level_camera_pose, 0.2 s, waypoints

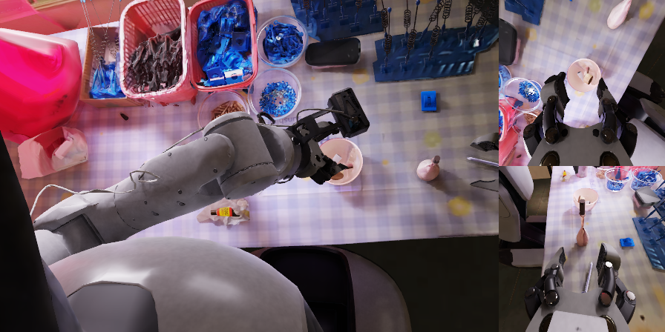R 179 777 136, -91 42 7, 8 0 100, 61. L -53 748 164, 44 88 19, 39 0 -92, 52. Camera 861, -26 95 19, 96 26 0
R545694284409542507508500600061 L487687291544588519539500408052

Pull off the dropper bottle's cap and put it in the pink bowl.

R545694284409541507508500600062 L486682291544588519540500408060
